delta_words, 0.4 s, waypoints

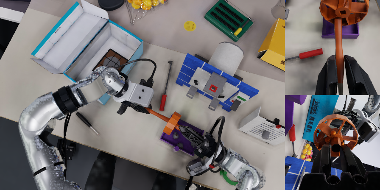R 112 709 103, -83 1 56, -23 -92 -32, 13. L 16 714 162, 63 71 -31, -45 1 -89, 12. Camera 807, 0 96 28, 100 0 0

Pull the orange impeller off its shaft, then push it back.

R right 0 tipaway 0 close 13 L left 10 up 2 away 4 tipaway 0 close 12
